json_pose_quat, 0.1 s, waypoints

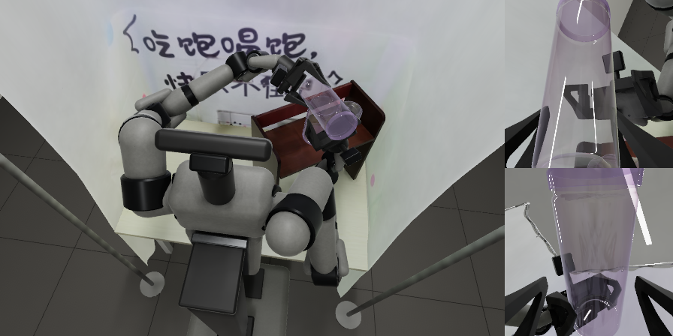R 278 -209 537, -1 43 90, 45 -80 39, 89. L 319 -184 557, -55 -81 -21, -37 46 -81, 65. Camera -276 -96 1112, 54 7 -84, 14 -99 0
{"right": {"position": [0.278, -0.209, 0.537], "rotation": [0.228, -0.048, -0.217, -0.948], "gripper": 0.089}, "left": {"position": [0.319, -0.184, 0.557], "rotation": [0.353, 0.002, -0.777, 0.521], "gripper": 0.065}}

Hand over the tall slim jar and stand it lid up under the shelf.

{"right": {"position": [0.279, -0.207, 0.546], "rotation": [0.224, -0.048, -0.216, -0.949]}, "left": {"position": [0.318, -0.186, 0.554], "rotation": [0.349, 0.001, -0.780, 0.519], "gripper": 0.052}}
